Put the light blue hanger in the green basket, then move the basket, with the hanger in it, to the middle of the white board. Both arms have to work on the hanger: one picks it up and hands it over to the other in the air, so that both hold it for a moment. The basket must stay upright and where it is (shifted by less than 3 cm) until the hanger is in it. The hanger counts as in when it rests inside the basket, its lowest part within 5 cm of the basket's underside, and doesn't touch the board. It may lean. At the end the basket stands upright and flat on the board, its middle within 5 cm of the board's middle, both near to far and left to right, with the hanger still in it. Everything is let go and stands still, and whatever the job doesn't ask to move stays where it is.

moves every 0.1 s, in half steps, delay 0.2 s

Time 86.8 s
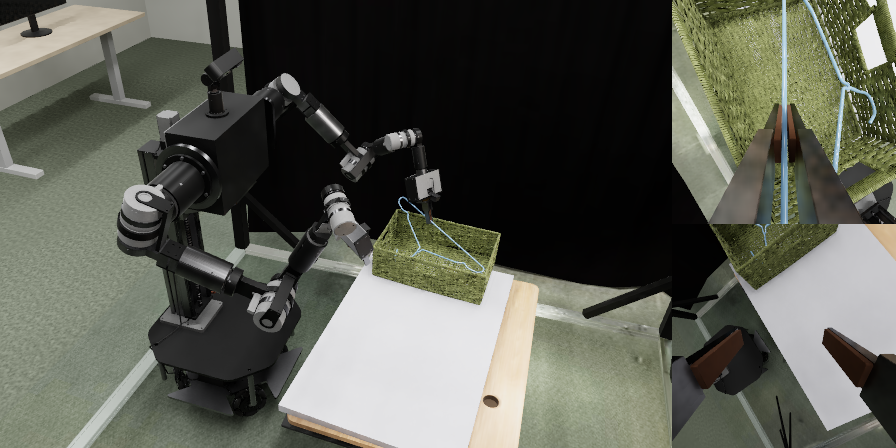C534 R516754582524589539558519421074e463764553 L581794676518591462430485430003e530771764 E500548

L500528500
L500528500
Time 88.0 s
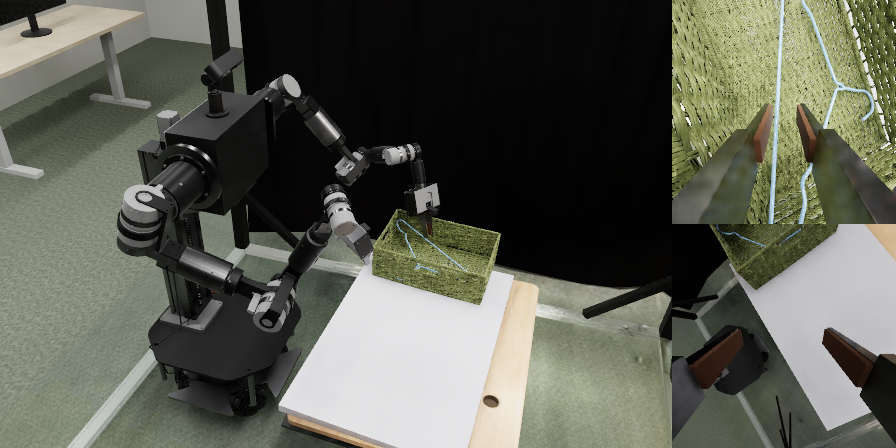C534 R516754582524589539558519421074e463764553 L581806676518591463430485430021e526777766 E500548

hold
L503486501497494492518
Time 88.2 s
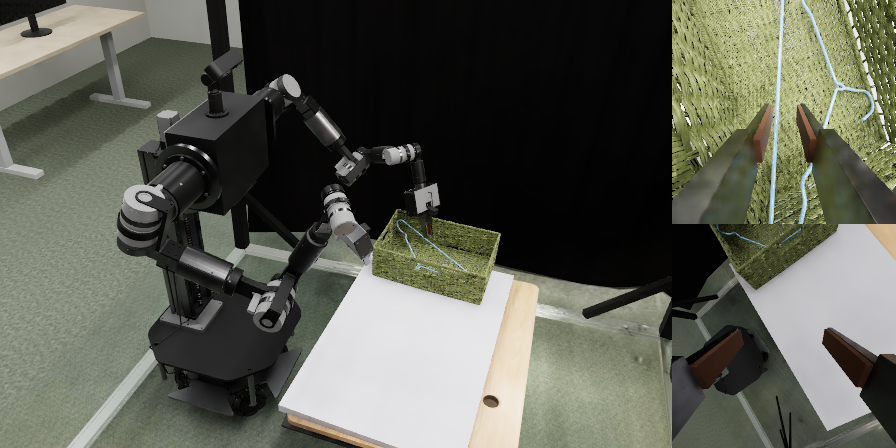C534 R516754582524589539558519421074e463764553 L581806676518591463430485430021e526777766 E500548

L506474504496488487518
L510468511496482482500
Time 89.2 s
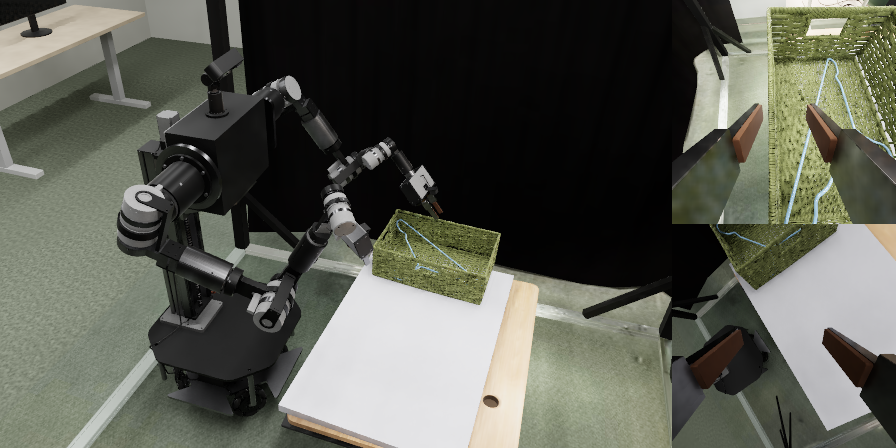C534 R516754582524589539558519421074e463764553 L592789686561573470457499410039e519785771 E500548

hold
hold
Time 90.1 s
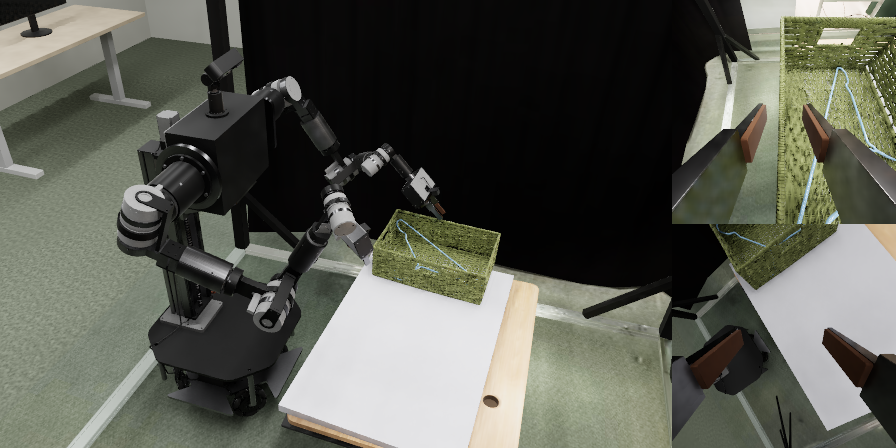C534 R516754582524589539558519421074e463764553 L595794687565570471460499408032e516787772 E500548

L508524497
L509526497
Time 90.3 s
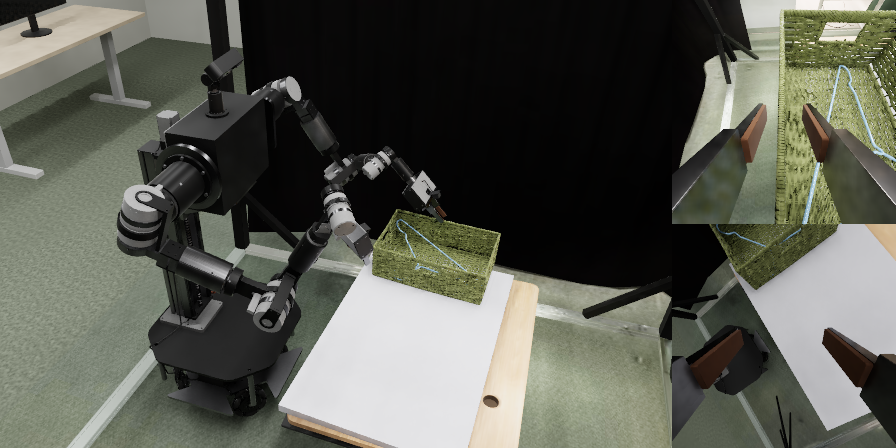C534 R516754582524589539558519421074e463764553 L596796686565570471460499408032e515788772 E500548

L509526497
L508526499
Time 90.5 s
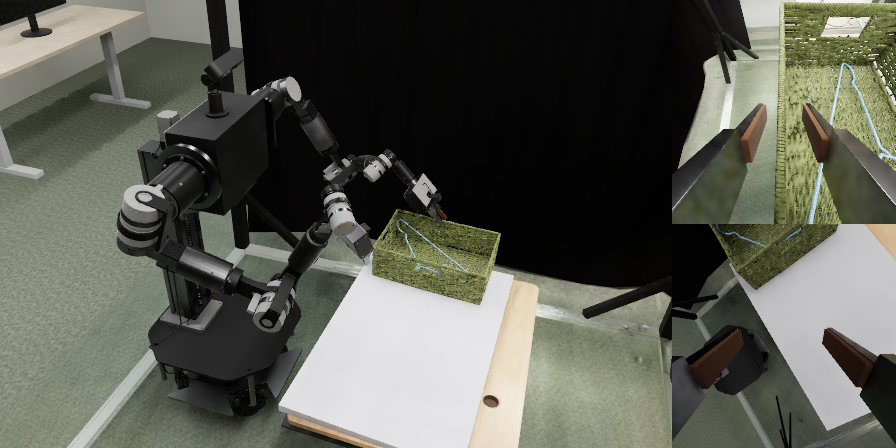C534 R516754582524589539558519421074e463764553 L597799686565570471460499408032e515789772 E500548

L508526499
L508524497
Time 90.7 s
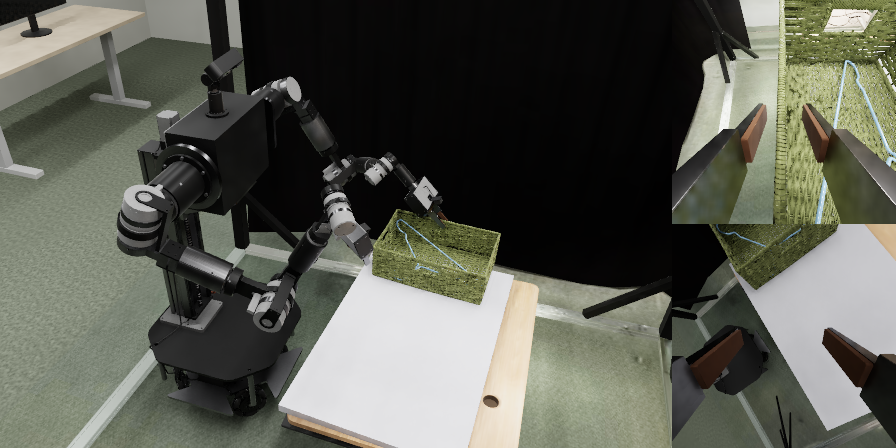C534 R516754582524589539558519421074e463764553 L598802685565570471460499408032e514789772 E500548

L504514499502500499468
L502504499502500499468
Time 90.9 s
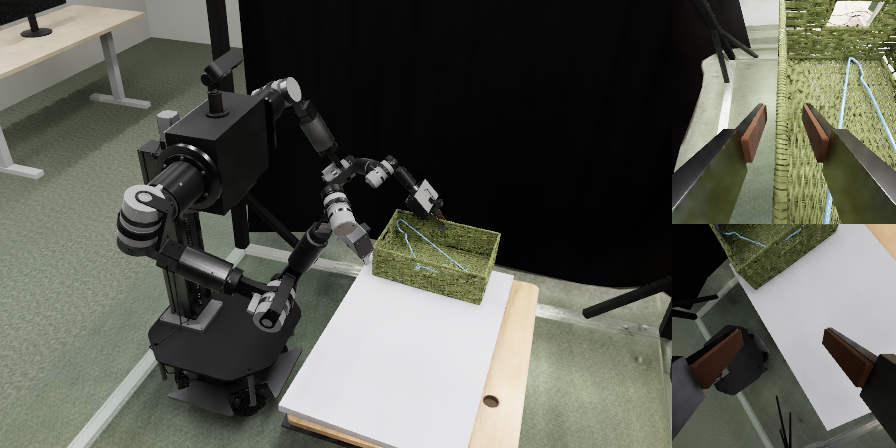C534 R516754582524589539558519421074e463764553 L599804685565570471460499408032e514790773 E500548

L500500500500500500491
hold
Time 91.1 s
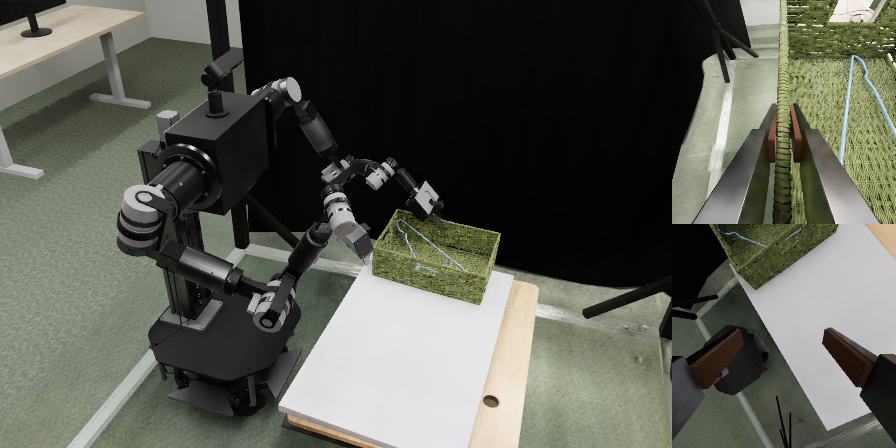C534 R516754582524589539558519421074e463764553 L599805685565570472460500408004e513790772 E500548

hold
hold
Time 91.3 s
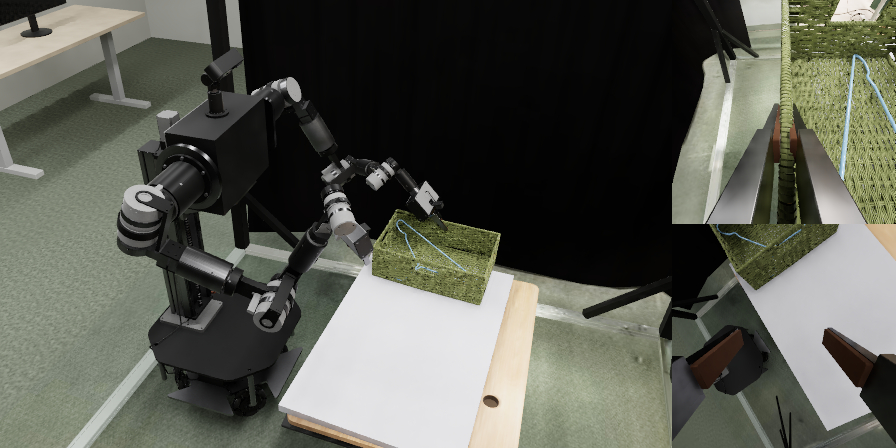C534 R516754582524589539558519421074e463764553 L599805685565570472460500408004e514790772 E500548

L500486500
L500472500
L502454499
L501442497
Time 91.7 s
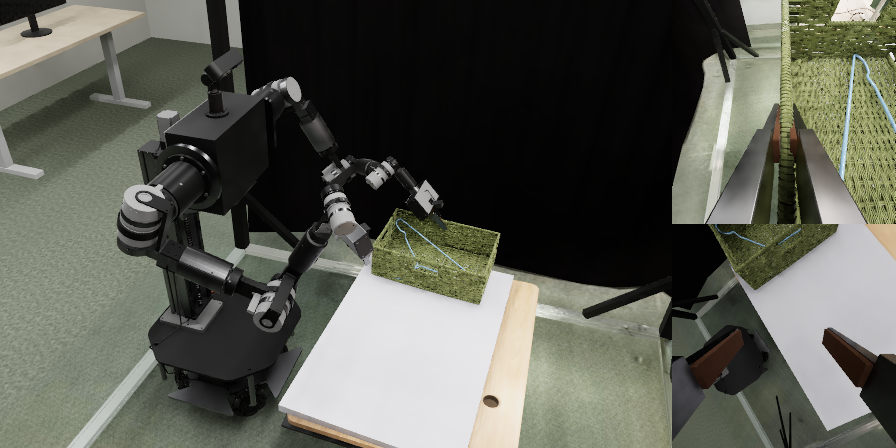C534 R516754582524589539558519421074e463764553 L599802686565571472460500408004e515789772 E500548

L501440497
L502440499
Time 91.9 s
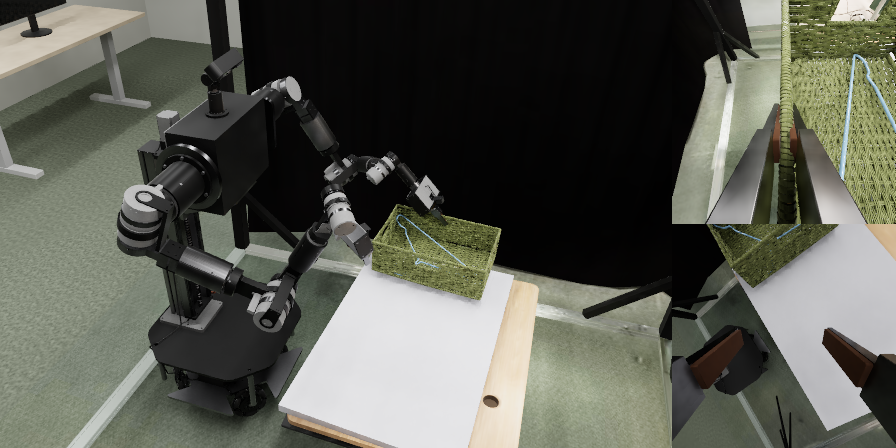C534 R516754582524589539558519421074e463764553 L599796685565571472460500408004e517787771 E500548

L502464499
L501490497
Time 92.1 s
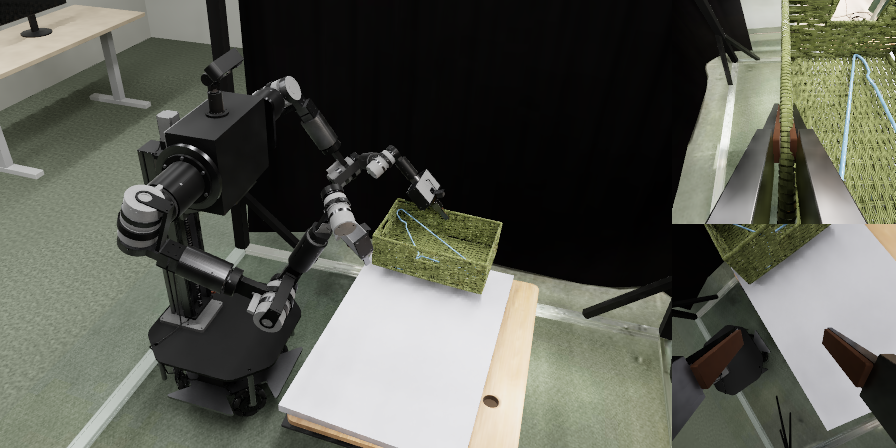C534 R516754582524589539558519421074e463764553 L599790686565571472460500408004e519785770 E500548

hold
hold
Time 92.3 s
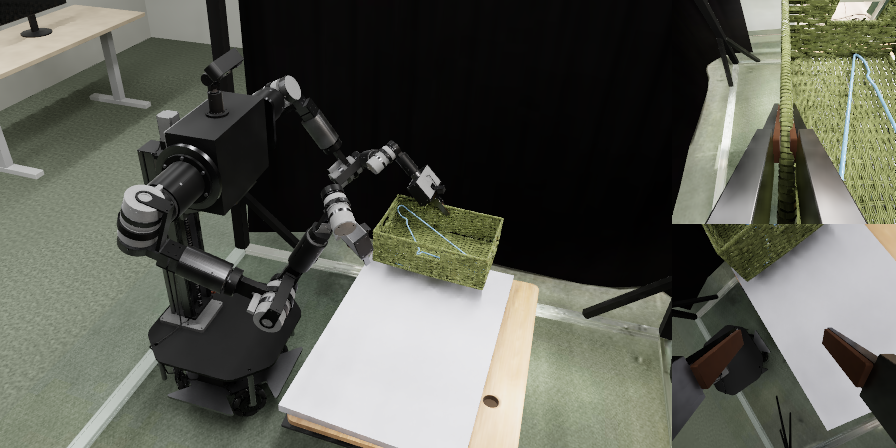C534 R516754582524589539558519421074e463764553 L599789685565571472460500408004e520784769 E500548

hold
L500504487e501500489
L493516449499498503496e500498462
L481528405496498508496e501492428
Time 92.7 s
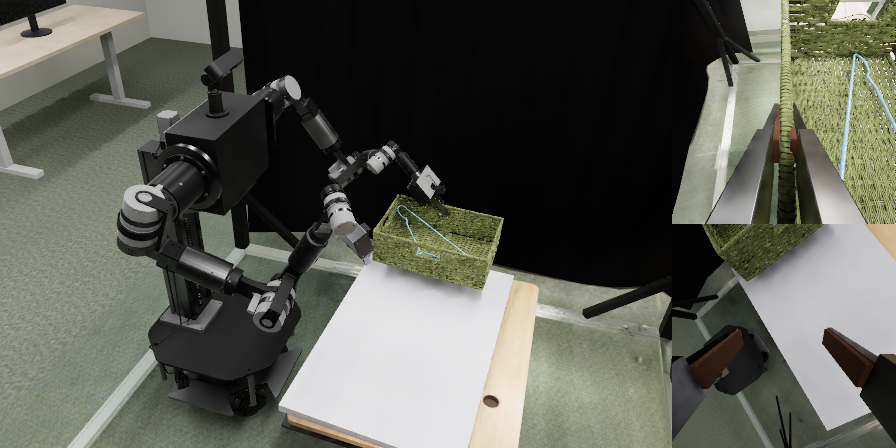C534 R516754582524589539558519421074e463764553 L599789684565571472460500408004e520784767 E500548

L469532365497500509496e500486399
L456530338500500506496e494476375
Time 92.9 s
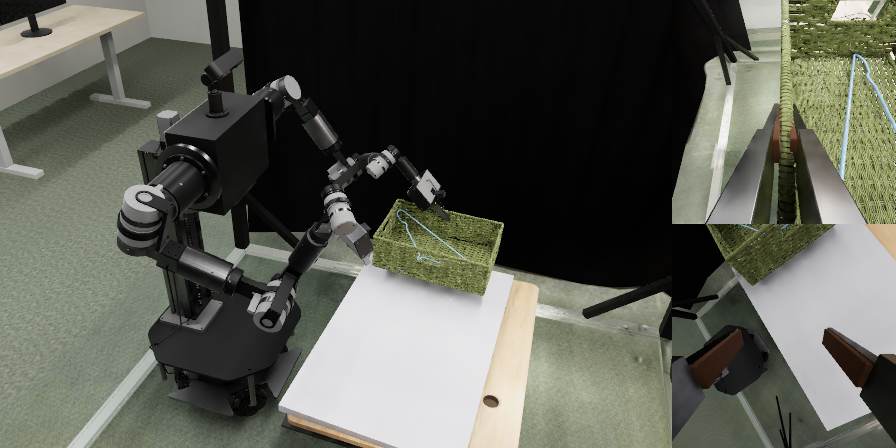C534 R516754582524589539558519421074e463764553 L597793674563572472461498408004e520783760 E500548

L443520323e488466365
L432504322e481456363
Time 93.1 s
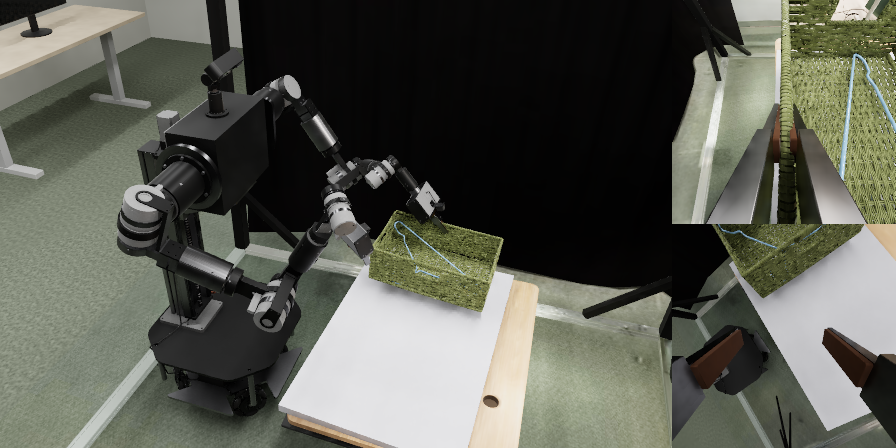C534 R516754582524589539558519421074e463764553 L592797657561574472461497408004e519780747 E500548

L426490331501502497496e474448365
L428480349503502495496e470446379
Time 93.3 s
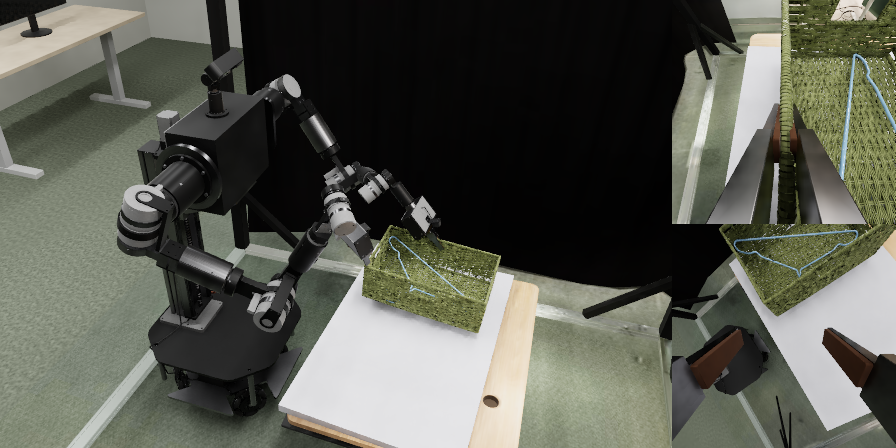C534 R516754582524589539558519421074e463764553 L585798637561574472461497408004e517776732 E500548

L435472376500502494496e469448401
L453474410499502492496e474460431
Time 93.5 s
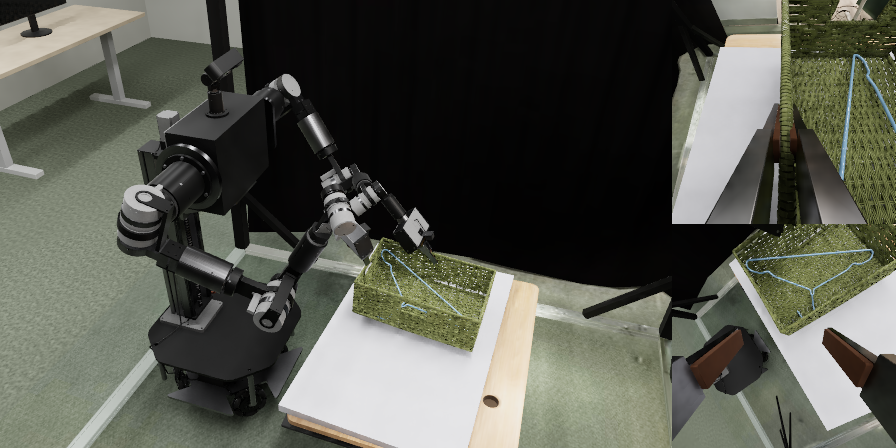C534 R516754582524589539558519421074e463764553 L577796620562573472461499408004e514770719 E500548

L472484448e484476459
L490494482e493490486
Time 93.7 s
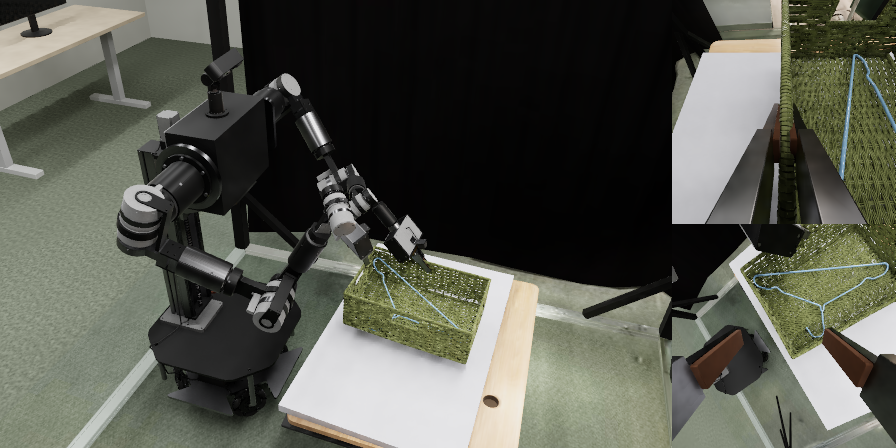C534 R515754581524589539557519420074e462764553 L571793609564571472460500409004e511766711 E500548

hold
hold
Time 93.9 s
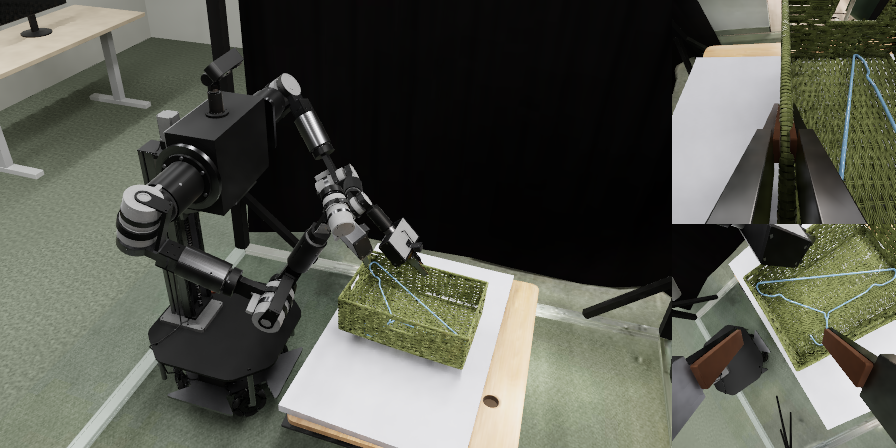C534 R515754581524589539557519420074e462764553 L570793606564571471459500409004e510764708 E500548

hold
hold
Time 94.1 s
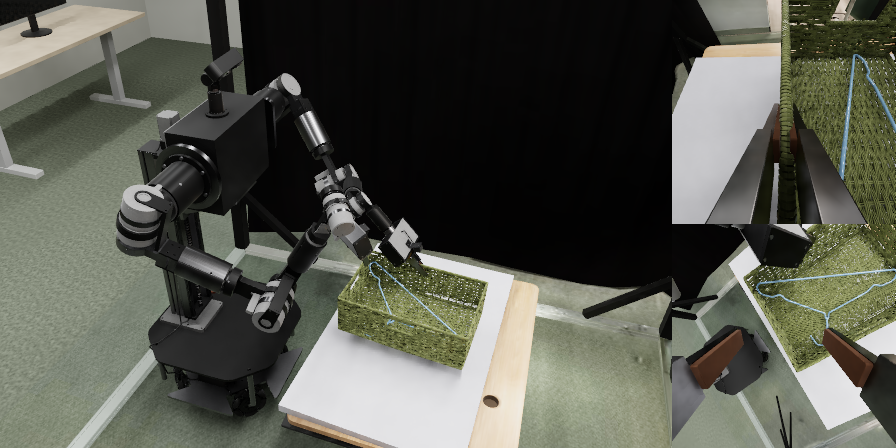C534 R515754581524589539557519420074e462764553 L570793606565571471459500409004e510765708 E500548

L500512500
L500524500
L500528500
L500528500e480522498
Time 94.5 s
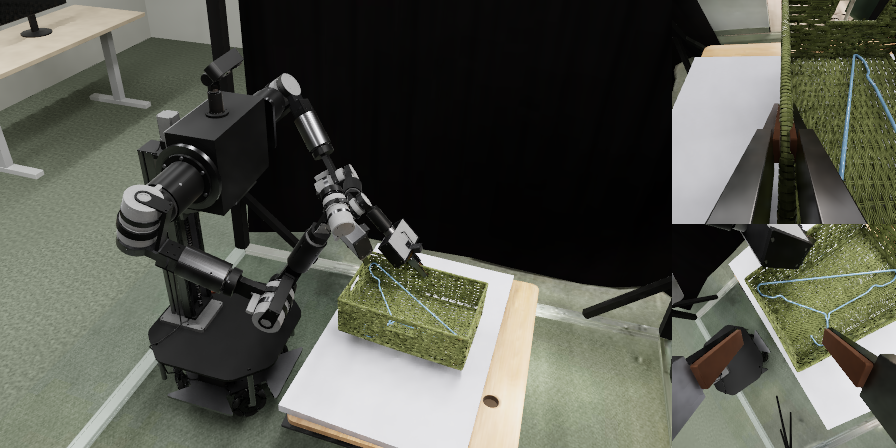C534 R515754581524589539557519420074e462764553 L570795606565571471459500409004e510765708 E500548

L501528502e478524497
L498530501
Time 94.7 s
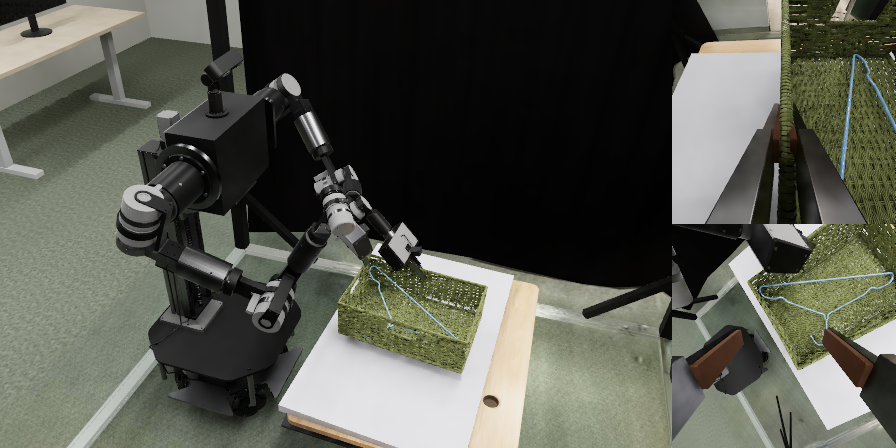C534 R515754581524589539557519420074e462764553 L570798606565570471459500409004e508767708 E500548

L498526501502500499496
L498518501
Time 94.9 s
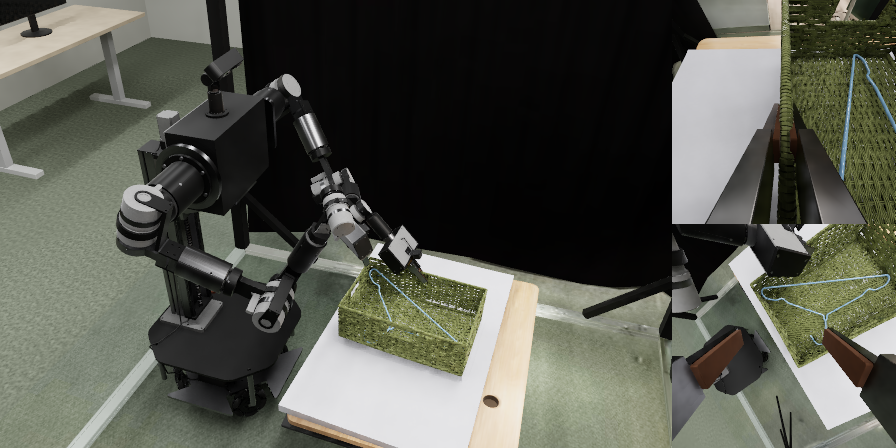C534 R515754581524589539557519420074e462764553 L570801606565571471459500409004e507769708 E500548

L500514500
L500508500500500500516
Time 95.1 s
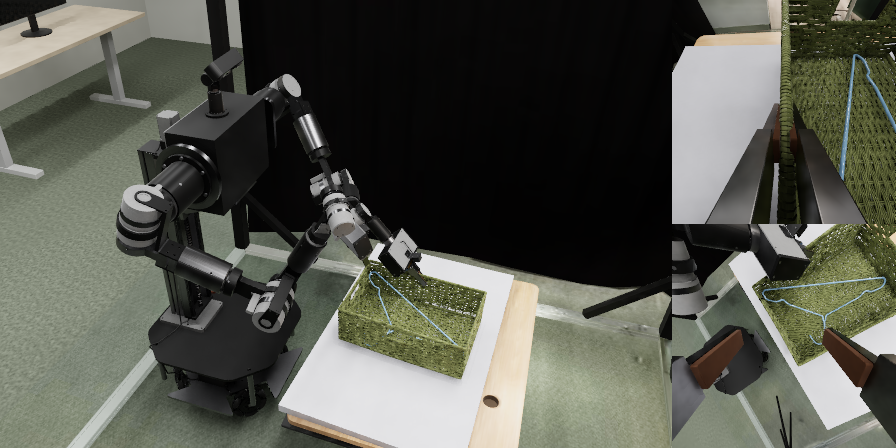C534 R515754581524589539557519420074e462764553 L570803606565571472459501409004e506770708 E500548

L500502500500500500516e489508498
L500502500500500500506e490508497
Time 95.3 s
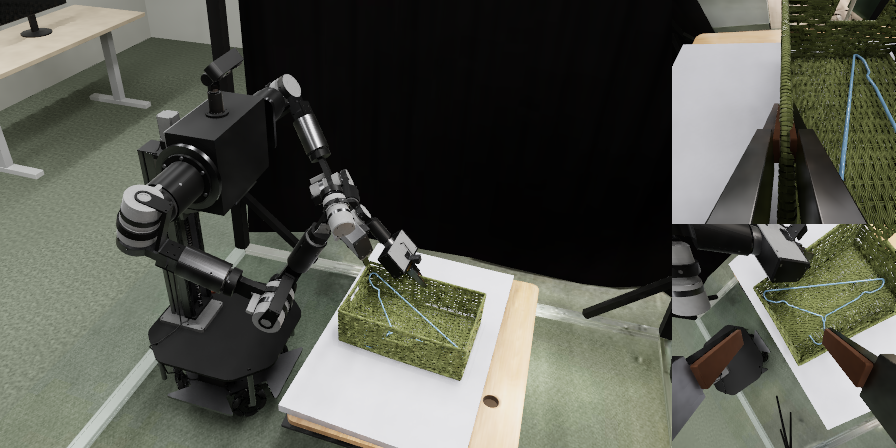C534 R515754581524589539557519420074e462764553 L570804606565571472460500408013e506770708 E500548

L498504501
hold
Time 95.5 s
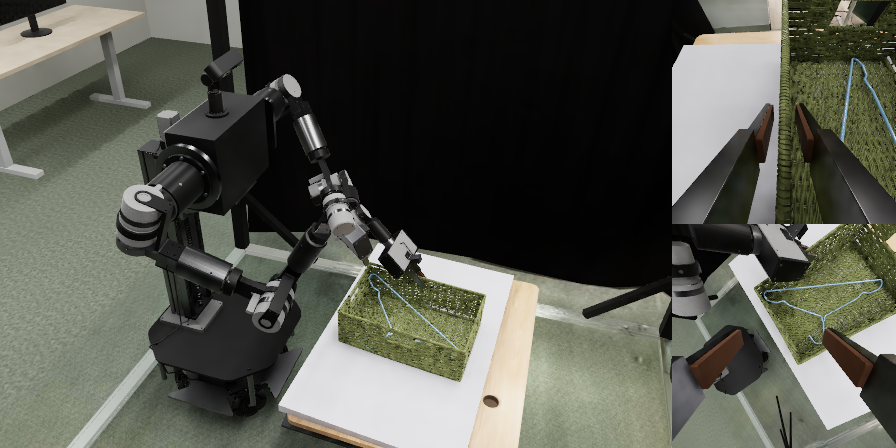C534 R515754581524589539557519420074e462764553 L570804606565570472460500408019e505771708 E500548

hold
L491478505500500500524
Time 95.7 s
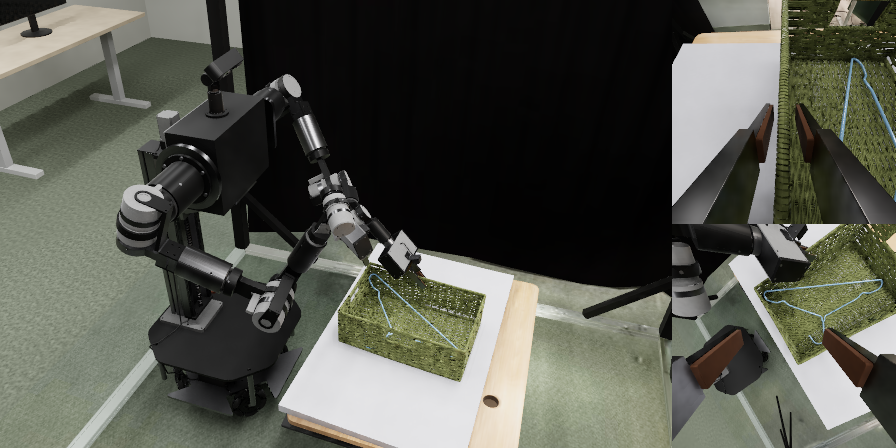C534 R515754581524589539557519420074e462764553 L570804606565570472460500408019e505771708 E500548

L482454508500500500524
L474430509500500500536
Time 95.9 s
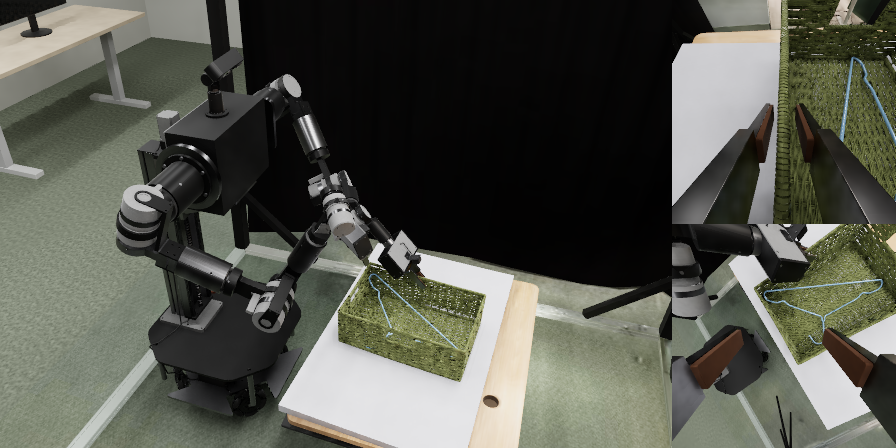C534 R515754581524589539557519420074e462764553 L569802607565571472460500408037e505771708 E500548

L467412514500500500530
L472424510499502498508
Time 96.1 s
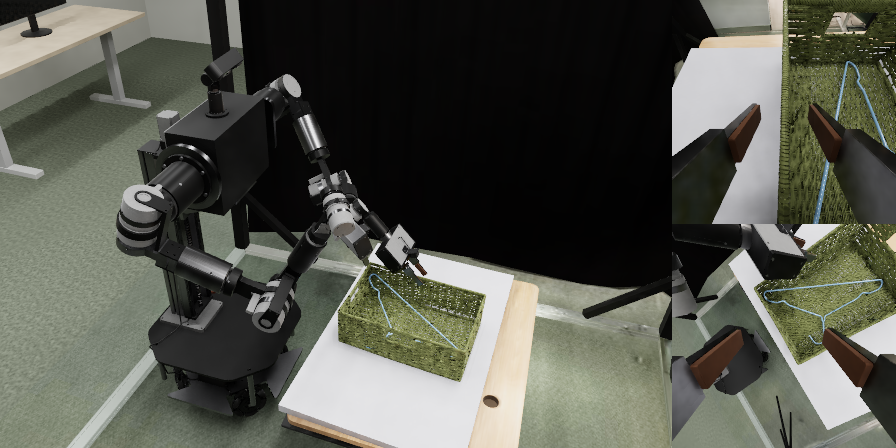C534 R515754581524589539557519420074e462764553 L566794608565571472460501408065e505770708 E500548

L479442507
L489472504
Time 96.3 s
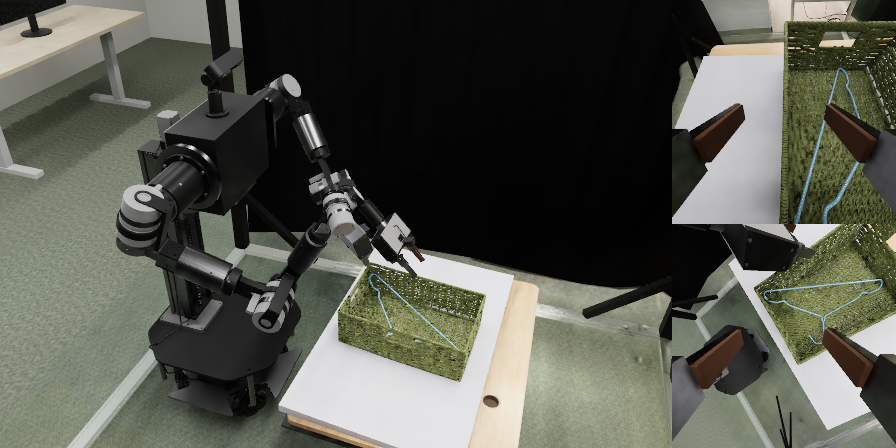C534 R515754581524589539557519420074e462764553 L563786610565570472460501408073e506768707 E500548

L497494499
hold
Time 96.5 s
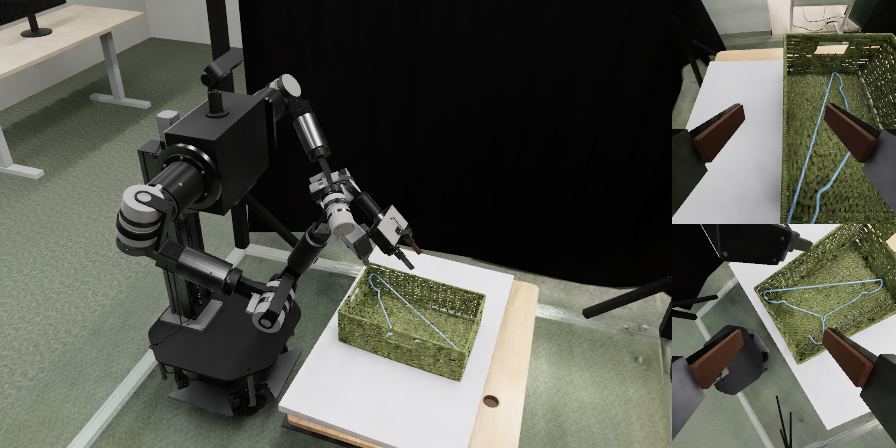C534 R515754581524589539557519420074e462764553 L562782610565570471460501409073e506768706 E500548

hold
hold
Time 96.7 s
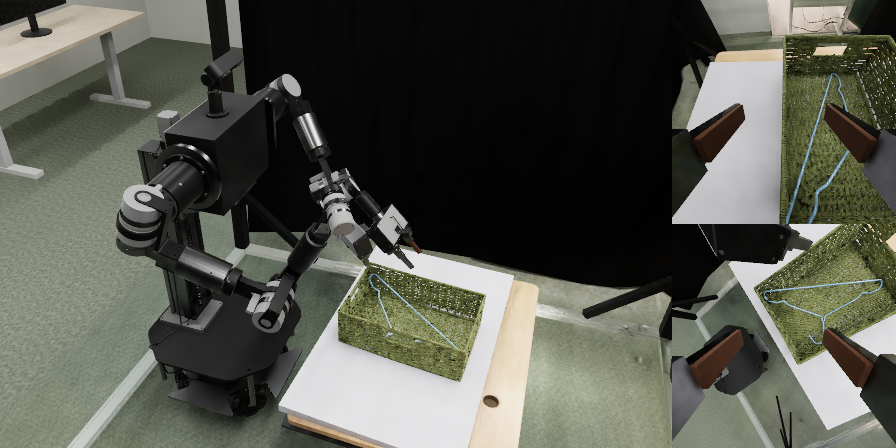C534 R515754581524589539557519420074e462764553 L561782610565570471460500409073e506767706 E500548

hold
hold
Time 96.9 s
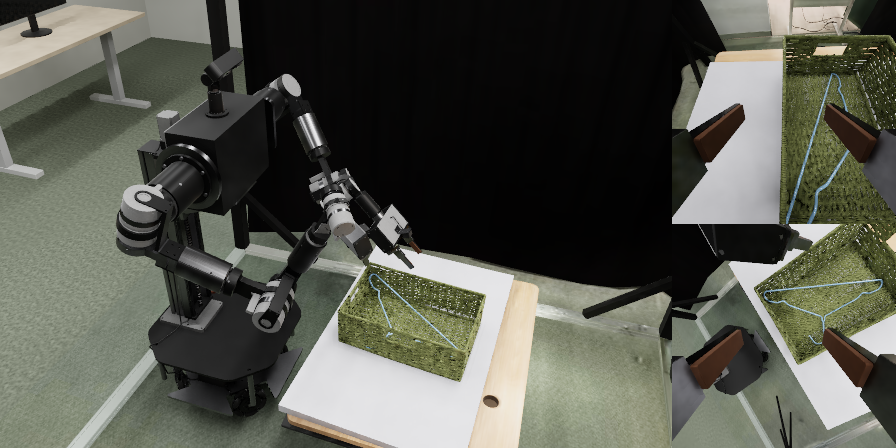C534 R515754581524589539557519420074e462764553 L561782610565570471460500409073e506767706 E500548

hold
hold
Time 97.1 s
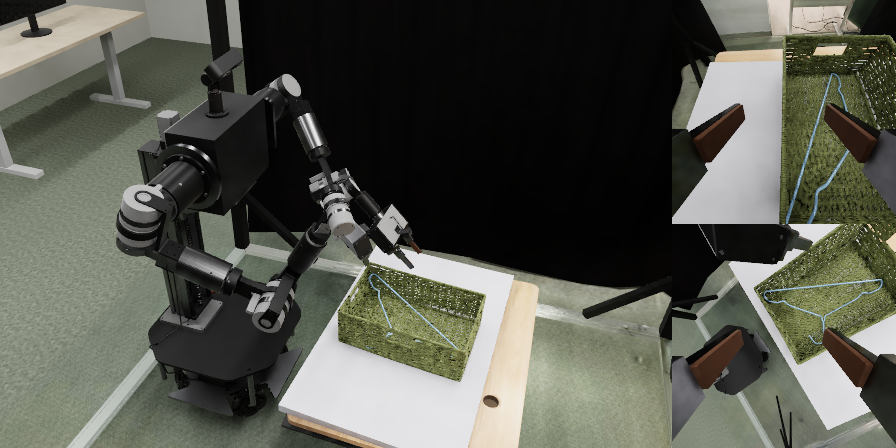C534 R515754581524589539557519420074e462764553 L561782610565570471460501409073e506767706 E500548

hold
hold
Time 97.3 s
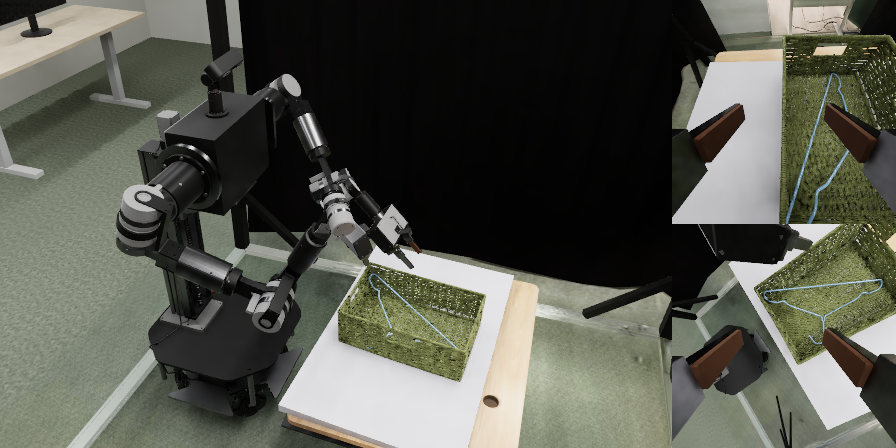C534 R515754581524589539557519420074e462764553 L561782610565570471459501409073e506767706 E500548

hold
hold
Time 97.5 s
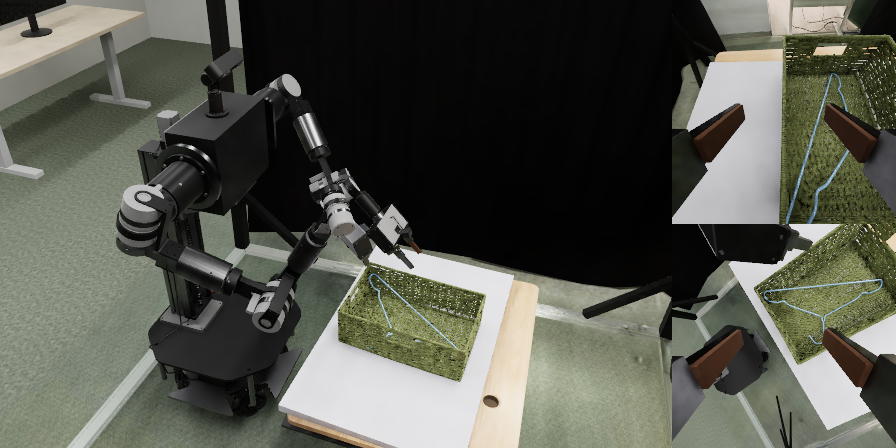C534 R515754581524589539557519420074e462764553 L561782610565570471459501409073e506767706 E500548

hold
hold
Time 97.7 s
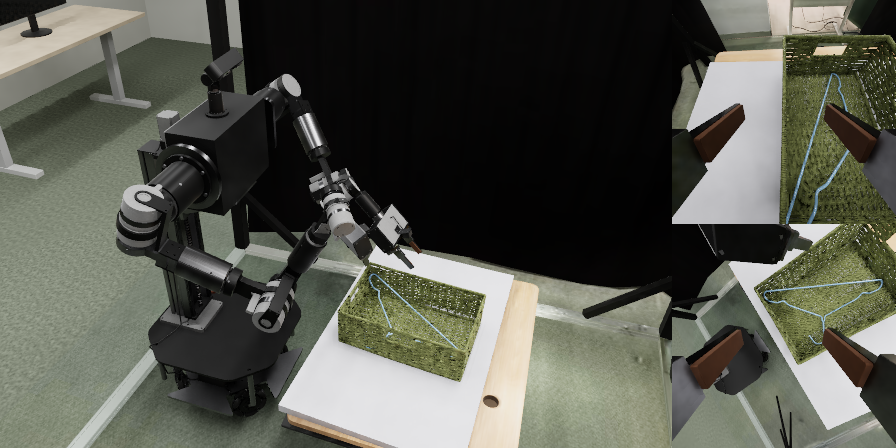C534 R515754581524589539557519420074e462764553 L561782610565570471459501409073e506767706 E500548

done
